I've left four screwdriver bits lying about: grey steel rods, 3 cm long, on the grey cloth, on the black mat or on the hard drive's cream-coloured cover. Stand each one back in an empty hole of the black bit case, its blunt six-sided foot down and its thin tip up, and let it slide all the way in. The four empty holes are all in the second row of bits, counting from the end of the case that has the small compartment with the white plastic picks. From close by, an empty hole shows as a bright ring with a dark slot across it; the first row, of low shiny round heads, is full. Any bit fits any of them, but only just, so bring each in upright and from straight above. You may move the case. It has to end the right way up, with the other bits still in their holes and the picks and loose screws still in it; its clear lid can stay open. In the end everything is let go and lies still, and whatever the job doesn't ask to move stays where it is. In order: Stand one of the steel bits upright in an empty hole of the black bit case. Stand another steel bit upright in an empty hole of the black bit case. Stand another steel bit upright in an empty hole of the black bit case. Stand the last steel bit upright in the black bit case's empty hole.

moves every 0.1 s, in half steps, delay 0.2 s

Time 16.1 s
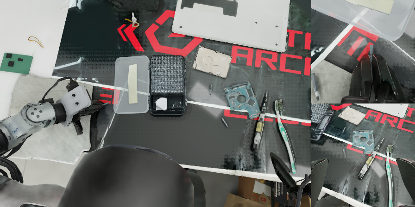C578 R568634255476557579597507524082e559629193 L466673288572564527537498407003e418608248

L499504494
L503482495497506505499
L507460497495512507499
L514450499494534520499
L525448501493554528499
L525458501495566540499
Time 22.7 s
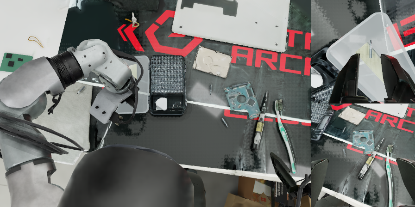C578 R568634255476557579597507524082e559629193 L485667291504600499421504561026e447605277

L508502509501496484500
L505502507502498489490
L503506506501498494490
L501512504501496494495
L503508506501498494500
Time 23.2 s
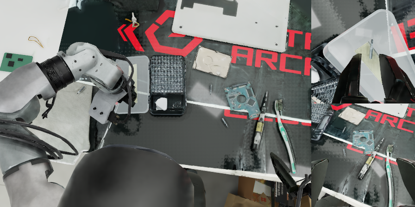C578 R568634255476557579597507524082e559629193 L485669292515599499419513557019e443608275

L503506506
L501502504
L500504502
L500500500
hold
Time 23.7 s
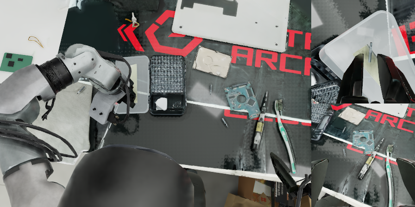C578 R568634255476557579597507524082e559629193 L485670292518598499419515557017e442609275

L500498500
hold
hold
hold
hold
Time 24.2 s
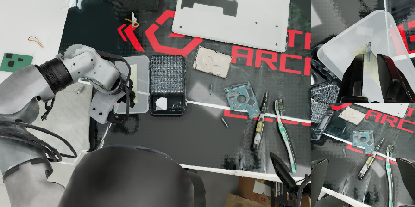C578 R568634255476557579597507524082e559629193 L485670292517598500419514557017e442609275

hold
hold
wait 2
L497502496
L495506495
L497506496500502500484
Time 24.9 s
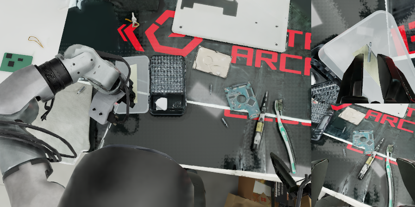C578 R568634255476557579597507524082e559629193 L485670292518598500419515556017e442609275

L498504498500502502484
L496504501
L496504501
L494506501
L494506501
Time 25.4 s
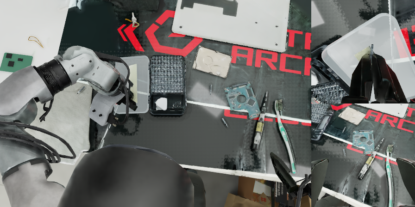C578 R568634255476557579597507524082e559629193 L485670291519598499419516556002e441609274

L494504501
L496504501
L496504501
L496504501
L496504501
L496504501
L496504501
L496504501
L496482499501506504499
L495460497499510504499
L496452466500540508499
L494460438501570514499
L490480414504590520499
L487494411508594521499
